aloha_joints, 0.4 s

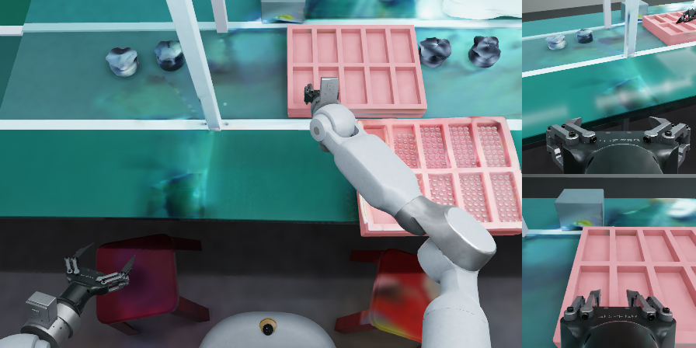R joints -11 71 -39 56 78 -22 34, 798 -143 79, 79 0 -61, 0 -100 0, 40. L joints 129 -70 -74 -135 -27 30 30, 298 353 152, 77 -19 -60, -26 -96 -3, 102. Camera 157 -12 1016, 36 3 -93, 2 -100 -3
[2.259, -1.228, -1.288, -2.355, -0.469, 0.527, 0.519, 1.00, -0.191, 1.235, -0.672, 0.979, 1.366, -0.380, 0.597, 0.39]

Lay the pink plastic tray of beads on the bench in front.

[2.259, -1.228, -1.288, -2.355, -0.469, 0.527, 0.519, 1.00, -0.193, 1.190, -0.660, 1.048, 1.386, -0.403, 0.624, 0.39]
